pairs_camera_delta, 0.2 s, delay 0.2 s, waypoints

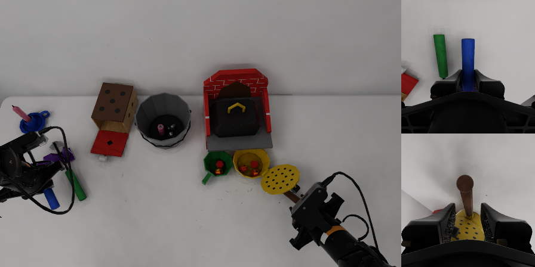R 237 171 707, -16 -25 95, -64 76 10, 33. L -382 128 726, -7 32 94, -84 48 -23, 19. Camera 776, 0 -44 -90

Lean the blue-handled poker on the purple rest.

R: position x=+0 y=+0 z=+0 rotation rx=+0.3 ry=-0.1 rz=+0.1 grip=+1 | L: position x=-2 y=+0 z=+4 rotation rx=+0.3 ry=-0.2 rz=+0.4 grip=-19
